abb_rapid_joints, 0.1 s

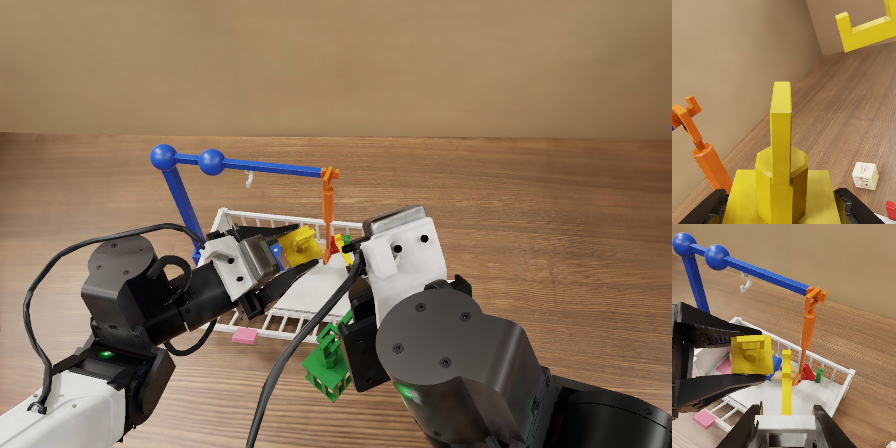R joints 63 60 60 -25 35 14, 236 -7 331, 85 39 -36, 43 -90 2, 22. L joints -10 71 27 39 45 26, 320 71 241, 57 -82 -6, -78 -51 -37, 39. Camera 7 -5 703, 60 6 -80, 5 -100 -4
T_ROB_R: MoveAbsJ [62.9,60.0,59.7,-25.4,34.7,13.7], vmax, fine, tool0;
T_ROB_R: g_MoveTo 21.6;
T_ROB_L: MoveAbsJ [-10.4,71.2,27.2,38.5,45.0,25.7], vmax, fine, tool0;
T_ROB_L: g_MoveTo 39.2;

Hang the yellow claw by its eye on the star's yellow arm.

T_ROB_R: MoveAbsJ [63.7,58.8,59.3,-25.1,30.6,12.1], vmax, fine, tool0;
T_ROB_R: g_MoveTo 10.3;
T_ROB_L: MoveAbsJ [-10.8,69.9,29.2,38.5,47.6,27.2], vmax, fine, tool0;
T_ROB_L: g_MoveTo 27.8;
